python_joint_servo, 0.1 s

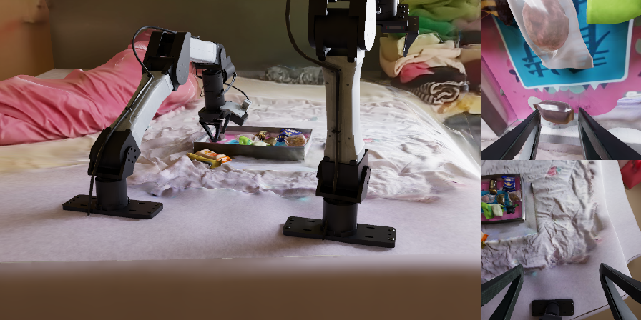R joints -12 76 99 -85 -5 -11, 268 -273 309, 48 -1 -88, -1 -100 1, 98. L joints -6 148 137 -68 0 92, 541 179 28, 19 -1 -98, -97 12 -19, 47. Camera -917 -303 420, 92 26 -29, 27 -96 0
right.servo_j([-0.212, 1.324, 1.734, -1.487, -0.093, -0.188])
right.gripper.move(0.098)
left.servo_j([-0.099, 2.583, 2.396, -1.185, -0.004, 1.600])
left.gripper.move(0.047)

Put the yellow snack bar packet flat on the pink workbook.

left.servo_j([-0.097, 2.520, 2.422, -1.268, 0.004, 1.610])
left.gripper.move(0.046)
